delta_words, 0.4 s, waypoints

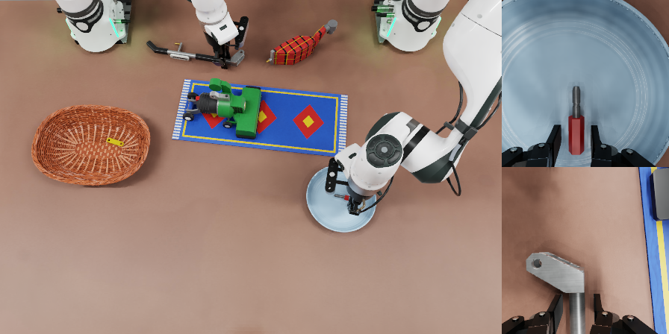R -103 1026 744, 11 99 -3, -21 -1 -98, 36. L 276 1022 263, 6 100 -1, 25 -1 97, 34. Camera 1039, -2 94 33, 100 2 0

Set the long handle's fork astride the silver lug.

R left 1 up 4 away 2 tipaway 0 close 36 L right 1 up 1 near 1 tipaway 0 close 33
